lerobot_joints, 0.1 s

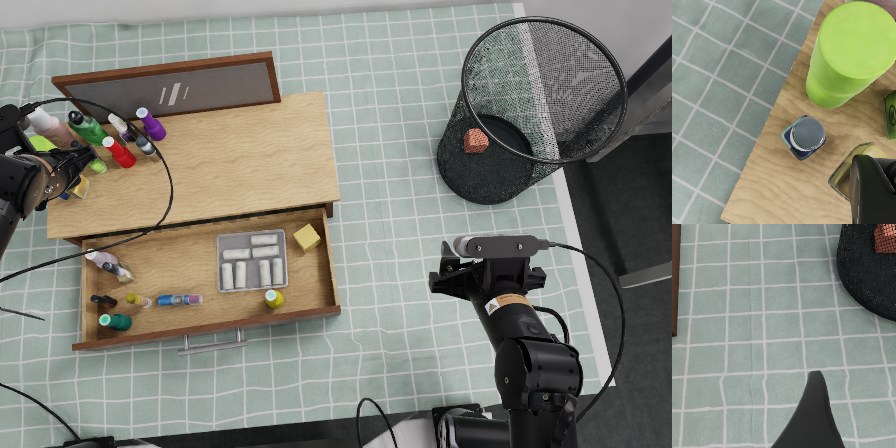R joints -10 47 -37 12 38 -12, 253 -306 215, 71 -3 -71, -4 -100 0, 61. L joints -16 98 -87 23 63 -50, 417 268 205, 43 25 -87, 46 -89 -2, 15. Camera 124 -103 842, 28 -3 -96, -9 -100 1
{"right_j1.pos": -10.3, "right_j2.pos": 47.4, "right_j3.pos": -37.0, "right_j4.pos": 11.7, "right_j5.pos": 38.4, "right_j6.pos": -12.2, "right_grip.pos": 62, "left_j1.pos": -15.8, "left_j2.pos": 97.6, "left_j3.pos": -87.0, "left_j4.pos": 23.3, "left_j5.pos": 62.7, "left_j6.pos": -50.0, "left_grip.pos": 15}

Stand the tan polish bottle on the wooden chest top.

{"right_j1.pos": -10.3, "right_j2.pos": 47.4, "right_j3.pos": -37.0, "right_j4.pos": 11.7, "right_j5.pos": 38.4, "right_j6.pos": -12.2, "right_grip.pos": 63, "left_j1.pos": -15.6, "left_j2.pos": 97.5, "left_j3.pos": -85.7, "left_j4.pos": 22.9, "left_j5.pos": 59.8, "left_j6.pos": -50.3, "left_grip.pos": 0}
